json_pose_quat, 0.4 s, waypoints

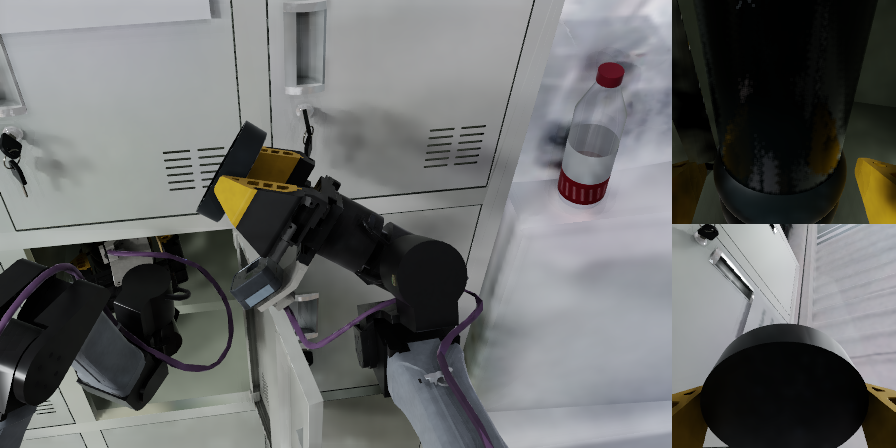R 240 -83 654, 36 84 41, -87 13 48, 86. L 488 79 294, 96 28 -6, 28 -96 3, 93. Camera -230 -77 1112, 66 -13 -74, -16 -99 3
{"right": {"position": [0.240, -0.083, 0.654], "rotation": [0.548, -0.164, 0.517, 0.637], "gripper": 0.086}, "left": {"position": [0.488, 0.079, 0.294], "rotation": [0.085, -0.719, -0.114, -0.681], "gripper": 0.093}}

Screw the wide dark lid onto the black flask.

{"right": {"position": [0.240, -0.083, 0.653], "rotation": [0.545, -0.162, 0.518, 0.639], "gripper": 0.045}, "left": {"position": [0.503, 0.083, 0.292], "rotation": [0.090, -0.724, -0.105, -0.676]}}
